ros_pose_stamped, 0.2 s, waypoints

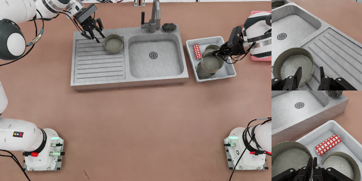R 480 -417 130, 27 55 -79, 90 -45 0, 7. L 558 239 169, -45 -55 -71, -77 63 0, 41. Camera -99 33 1037, 36 1 -93, 0 -100 -1
right_pose: {position: {x: 0.4798, y: -0.4168, z: 0.1302}, orientation: {x: -0.805, y: -0.498, z: -0.274, w: 0.170}}
right_gripper: {position: 0.0074}
left_pose: {position: {x: 0.5576, y: 0.2392, z: 0.1692}, orientation: {x: 0.395, y: -0.835, z: 0.164, w: 0.345}}
left_gripper: {position: 0.0408}

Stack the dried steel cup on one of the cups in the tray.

right_pose: {position: {x: 0.4800, y: -0.4141, z: 0.1136}, orientation: {x: -0.808, y: -0.494, z: -0.271, w: 0.170}}
right_gripper: {position: 0.0003}
left_pose: {position: {x: 0.5569, y: 0.2393, z: 0.1710}, orientation: {x: 0.395, y: -0.835, z: 0.165, w: 0.345}}
